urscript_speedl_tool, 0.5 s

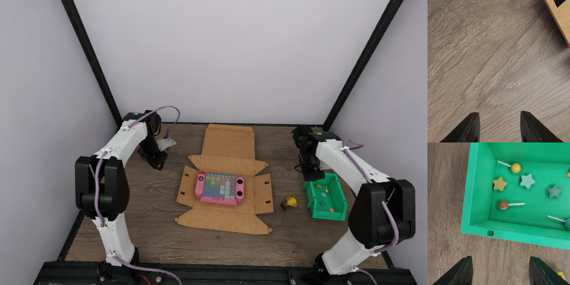R 388 667 455, 42 89 17, 3 17 -99, 39. L -213 676 497, 5 100 5, 76 -1 -65, 28. Camera 804, 1 73 68, 100 -1 0

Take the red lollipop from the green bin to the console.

speedl(in_tool([0.030, 0.000, 0.011, -0.10, -0.03, 0.14]), a=5) # right
rq_move(157) # right
speedl(in_tool([0.000, 0.000, 0.000, 0.00, 0.00, 0.00]), a=5) # left
rq_move(173) # left
